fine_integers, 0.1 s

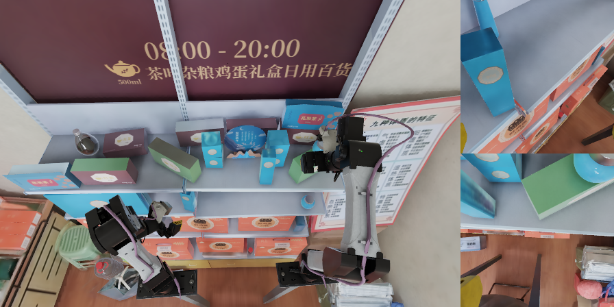R 273 -295 565, 45 0 -89, 1 -100 0, 94. L 264 254 240, 54 -65 -53, -73 -68 9, 94. Camera -124 15 1244, 56 -2 -83, -7 -100 -2
27345,-29521,56534,-30530,-172,-7339,9438,26363,25373,23971,22307,-9127,11773,9382

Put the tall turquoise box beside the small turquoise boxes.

27334,-29510,56535,-30527,-173,-7336,9440,28348,25995,21430,22711,-9112,12902,9414
